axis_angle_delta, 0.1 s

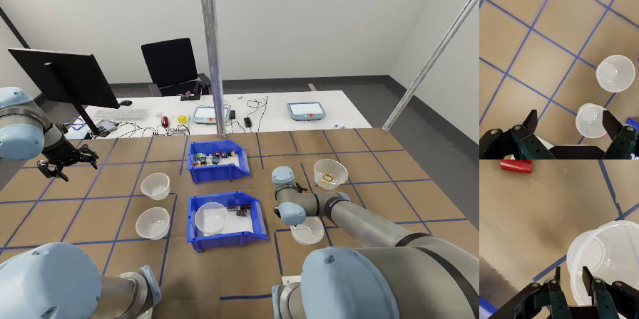R 316 -318 67, -15 -25 -96, -48 -82 30, 34. L 425 472 348, 4 2 -100, 52 -85 0, 90. Camera -48 -67 901, 67 -4 -74, -6 -100 0

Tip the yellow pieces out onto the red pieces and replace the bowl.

right position: 0.4 0.7 2.2; rotation: 0.90 -0.42 0.12 0.1; gripper: 3.4
left position: 0.0 0.0 0.0
